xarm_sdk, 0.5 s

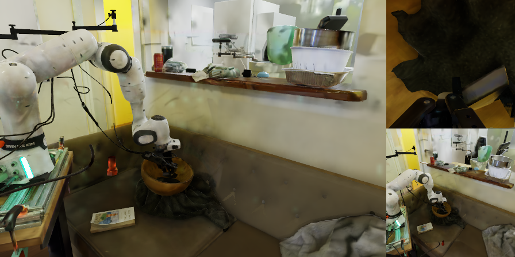R 543 226 126, 14 12 -98, -60 80 1, 41. Camera 312 -950 780, 29 91 -31, 95 -30 0
arm.set_servo_cartesian([543.1, 226.0, 126.0, 179.4, 10.6, -143.2])
arm.set_gripper_position(393)

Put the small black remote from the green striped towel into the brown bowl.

arm.set_servo_cartesian([549.8, 221.1, 108.8, 180.1, 11.2, -145.1])
arm.set_gripper_position(664)
